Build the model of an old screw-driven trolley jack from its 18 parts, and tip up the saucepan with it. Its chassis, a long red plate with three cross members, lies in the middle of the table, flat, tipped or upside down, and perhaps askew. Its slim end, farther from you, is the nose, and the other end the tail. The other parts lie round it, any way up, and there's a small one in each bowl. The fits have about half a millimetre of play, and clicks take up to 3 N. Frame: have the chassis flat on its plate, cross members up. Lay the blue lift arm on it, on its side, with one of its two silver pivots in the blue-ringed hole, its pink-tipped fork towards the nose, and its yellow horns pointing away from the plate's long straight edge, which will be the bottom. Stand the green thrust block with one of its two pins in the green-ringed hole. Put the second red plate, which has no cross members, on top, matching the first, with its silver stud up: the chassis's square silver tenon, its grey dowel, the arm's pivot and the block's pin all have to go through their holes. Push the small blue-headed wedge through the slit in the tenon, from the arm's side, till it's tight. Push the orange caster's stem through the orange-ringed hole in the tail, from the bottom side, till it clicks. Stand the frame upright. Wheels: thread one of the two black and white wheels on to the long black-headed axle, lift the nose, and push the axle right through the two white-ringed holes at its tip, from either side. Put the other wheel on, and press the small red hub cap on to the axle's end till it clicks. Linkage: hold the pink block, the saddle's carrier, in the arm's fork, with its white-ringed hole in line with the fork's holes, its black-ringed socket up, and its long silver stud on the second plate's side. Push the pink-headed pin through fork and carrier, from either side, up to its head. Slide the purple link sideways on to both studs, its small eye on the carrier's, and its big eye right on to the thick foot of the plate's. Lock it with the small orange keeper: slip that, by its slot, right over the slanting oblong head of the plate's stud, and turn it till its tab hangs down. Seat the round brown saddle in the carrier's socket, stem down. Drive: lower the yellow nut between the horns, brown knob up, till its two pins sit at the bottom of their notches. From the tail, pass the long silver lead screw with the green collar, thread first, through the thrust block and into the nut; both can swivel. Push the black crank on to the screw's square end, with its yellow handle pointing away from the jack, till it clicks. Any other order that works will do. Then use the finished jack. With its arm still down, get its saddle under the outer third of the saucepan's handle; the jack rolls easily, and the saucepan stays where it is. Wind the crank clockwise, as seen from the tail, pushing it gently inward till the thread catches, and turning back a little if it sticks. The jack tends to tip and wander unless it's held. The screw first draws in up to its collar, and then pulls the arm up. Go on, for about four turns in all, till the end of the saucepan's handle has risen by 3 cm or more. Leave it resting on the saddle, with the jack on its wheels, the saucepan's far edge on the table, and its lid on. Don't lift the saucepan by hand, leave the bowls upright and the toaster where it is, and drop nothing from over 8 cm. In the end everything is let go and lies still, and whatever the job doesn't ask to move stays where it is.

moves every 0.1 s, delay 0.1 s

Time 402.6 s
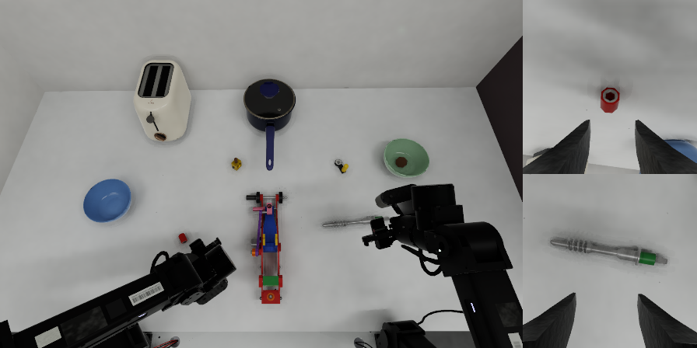C564 R566662298489591539597501526045 L447688288465574557416502446029

R501498501 L494509508506503506500
R501498501 L497503507503501502500
L497500503
L496498502
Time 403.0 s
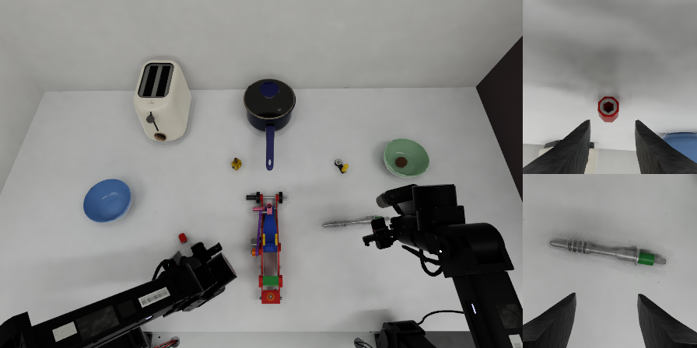C564 R566662298489591540597501525045 L446691290465571561414502449029

L496498501
L496498501
L496498501
L496499500
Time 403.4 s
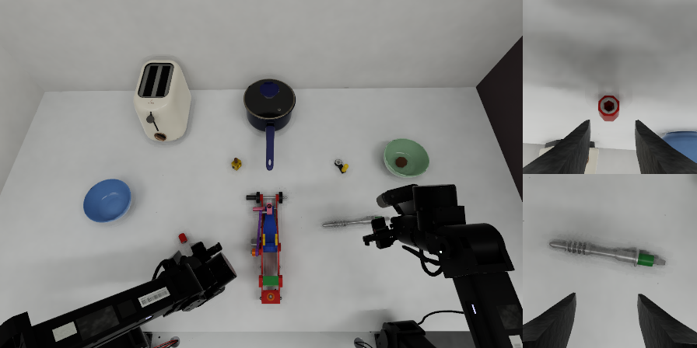C564 R566662298489591540597500525045 L446690290465571561414502449029

L497499500
hold
hold
hold
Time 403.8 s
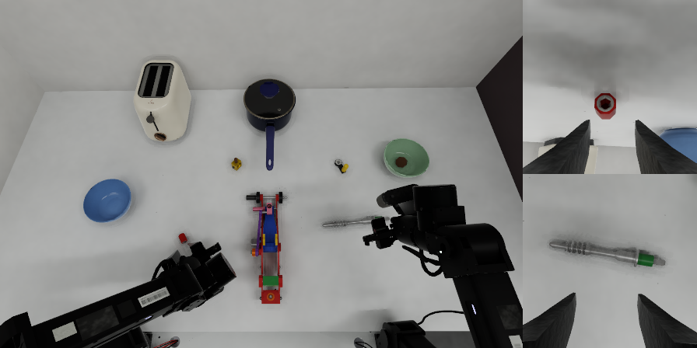C564 R566662298489591540597501525045 L446690291464570562414501449029

hold
L499498503495498501500
L497497507490497502500
L495494511477495501500
L493491513465494501500
L492489513457495495500
